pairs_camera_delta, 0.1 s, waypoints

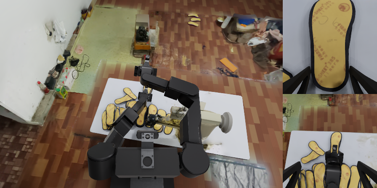R 26 -145 1168, -1 -5 100, 99 12 2, 99. L 36 24 1478, 9 0 100, 98 16 -9, 69. Camera 1312, 2 -50 -86

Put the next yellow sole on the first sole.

R: position x=-1 y=-1 z=+0 rotation rx=-0.2 ry=-0.1 rz=-0.7 grip=+1 | L: position x=-2 y=+1 z=+1 rotation rx=+0.0 ry=+0.1 rz=+0.0 grip=+3
